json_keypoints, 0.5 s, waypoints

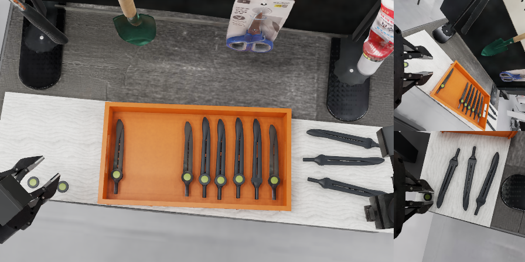R 377 -335 17, 1 -1 -100, 22 -97 1, 20. L 383 231 123, 64 -34 -68, -65 -71 -26, 30. Camera 298 -21 950, 21 2 -98, 9 -100 0
{"right": {"points": [376.3, -334.0, 137.2, 372.6, -315.3, 17.0, 381.6, -354.4, 17.4]}, "left": {"points": [305.3, 272.5, 205.2, 366.1, 213.4, 116.7, 399.0, 249.2, 129.7]}}

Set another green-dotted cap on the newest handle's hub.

{"right": {"points": [375.2, -332.0, 161.5, 371.9, -318.4, 41.5, 379.2, -346.0, 41.5]}, "left": {"points": [305.1, 272.4, 205.1, 365.7, 213.0, 116.5, 399.1, 249.4, 129.7]}}
